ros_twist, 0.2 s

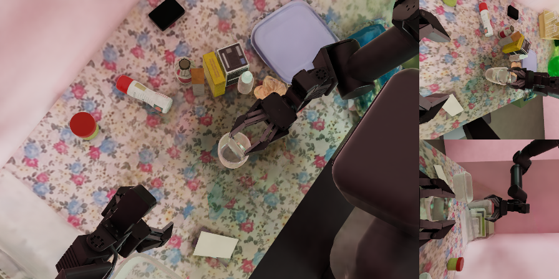R 274 -21 122, 26 96 8, 97 -26 -1, 43. L 334 201 180, -8 -61 -79, -99 14 0, 89. Camera 205 189 1199, 12 -16 -98, -81 -59 0

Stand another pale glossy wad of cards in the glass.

right_twist: {linear: {x: -0.004, y: -0.003, z: -0.003}, angular: {x: -0.01, y: 0.00, z: 0.01}}
right_gripper: {position: 0.032}
left_twist: {linear: {x: 0.000, y: 0.000, z: 0.000}, angular: {x: 0.00, y: 0.00, z: 0.00}}
left_gripper: {position: 0.090}
